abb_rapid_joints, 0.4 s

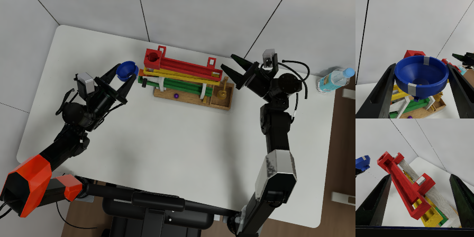R joints 9 117 -104 -15 55 32, 492 -125 297, 44 90 -2, 73 -37 -57, 71. L joints -26 85 -57 -40 -2 -22, 386 160 331, 89 -44 11, -44 -81 39, 63. Camera 163 -35 1047, 17 3 -98, 21 -98 1
T_ROB_R: MoveAbsJ [9.4,117.1,-104.0,-14.8,55.4,32.1], vmax, fine, tool0;
T_ROB_R: g_MoveTo 71.2;
T_ROB_L: MoveAbsJ [-25.8,85.3,-56.7,-39.8,-2.3,-22.1], vmax, fine, tool0;
T_ROB_L: g_MoveTo 63.4;

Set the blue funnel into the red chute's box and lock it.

T_ROB_R: g_MoveTo 72.1;
T_ROB_L: MoveAbsJ [-19.0,94.4,-69.7,-40.8,-24.0,-18.3], vmax, fine, tool0;
T_ROB_L: g_MoveTo 22.6;
